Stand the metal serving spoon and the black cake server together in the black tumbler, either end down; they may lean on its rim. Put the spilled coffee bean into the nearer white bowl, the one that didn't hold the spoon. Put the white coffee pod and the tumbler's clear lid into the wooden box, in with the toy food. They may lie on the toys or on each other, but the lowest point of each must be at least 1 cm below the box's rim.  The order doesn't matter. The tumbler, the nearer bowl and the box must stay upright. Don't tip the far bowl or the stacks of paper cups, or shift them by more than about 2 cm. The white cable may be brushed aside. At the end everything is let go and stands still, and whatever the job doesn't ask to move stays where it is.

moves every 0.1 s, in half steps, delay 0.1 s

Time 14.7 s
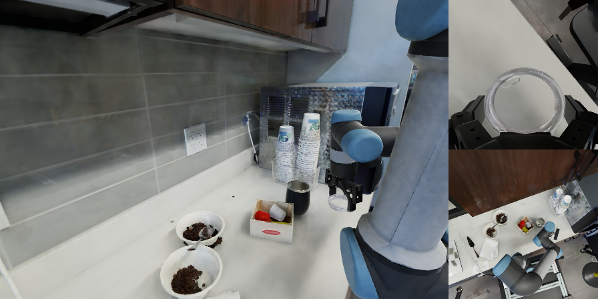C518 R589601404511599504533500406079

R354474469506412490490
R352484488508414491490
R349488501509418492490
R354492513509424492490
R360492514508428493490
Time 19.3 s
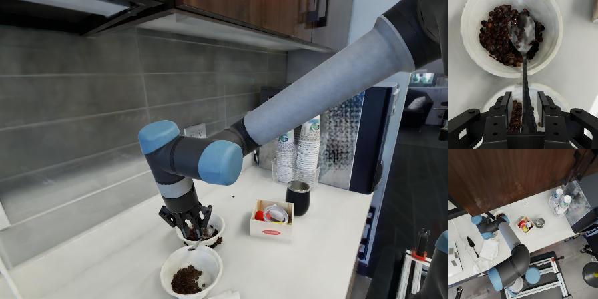C518 R477595368511596524598493484028

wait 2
R502516504500498500492
R507532508500498500492
R509546512500498500492
R509548512
R507540508
R506530506
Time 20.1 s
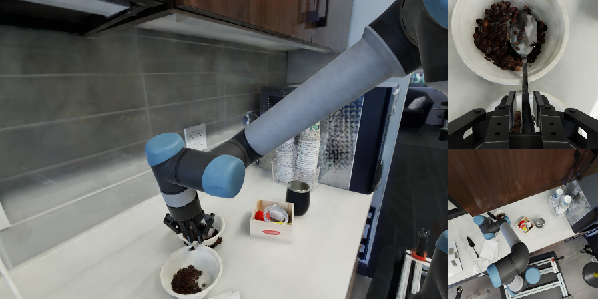C518 R478603371510596525599493485020

R503514502500500500480
R503506499500500500480
R501502498500500500481
R502502497498500499490
R502502497498500499490
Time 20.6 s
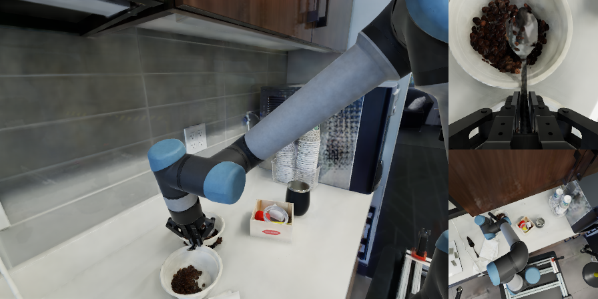C518 R478605371510596525599493485010

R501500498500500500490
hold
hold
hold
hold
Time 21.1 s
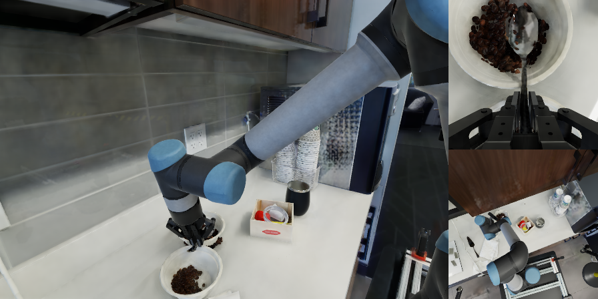C518 R478605371510596525599493485010

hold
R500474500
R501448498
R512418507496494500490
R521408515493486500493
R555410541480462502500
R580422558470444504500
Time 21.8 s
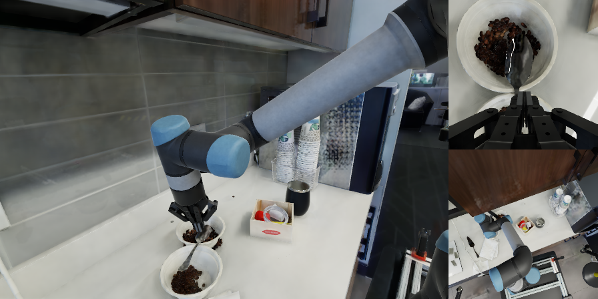C518 R483589373508598520600493494001

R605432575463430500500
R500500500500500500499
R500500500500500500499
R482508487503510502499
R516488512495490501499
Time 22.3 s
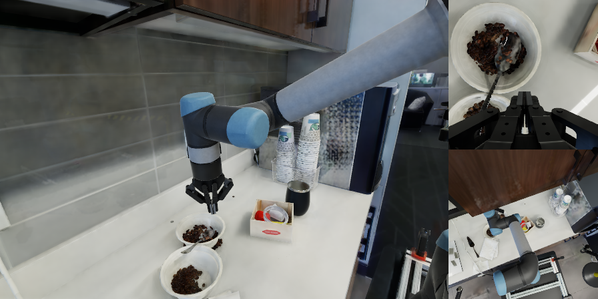C518 R492583380505599509598494518001

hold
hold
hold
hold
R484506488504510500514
